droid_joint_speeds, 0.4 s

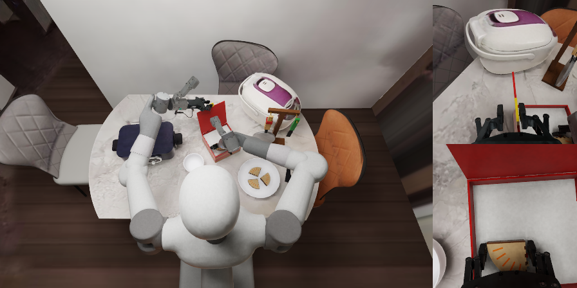R joints 82 30 -95 -95 127 38 -51, 496 -10 84, 41 22 -88, 47 -88 0, 60. L joints -72 22 50 -54 -40 39 -52, 642 40 258, 37 -80 -47, -87 -47 13, 23. Camera -95 -10 1202, 47 1 -88, 0 -100 -1

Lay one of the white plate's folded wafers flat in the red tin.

[0.13, 0.05, 0.07, -0.06, 0.18, 0.10, -0.10, 0.17, 0.00, 0.00, 0.00, 0.00, 0.00, 0.00, 0.00, 0.68]
